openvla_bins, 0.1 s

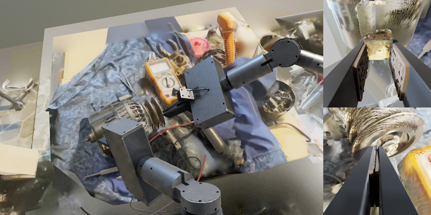R 21 14 640, -74 40 55, -12 -87 48, 0. L -121 85 558, -58 -11 81, 28 90 32, 20. Camera 647, 0 -49 -87

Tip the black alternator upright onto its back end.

128 128 128 128 128 128 0 128 128 128 128 128 128 0
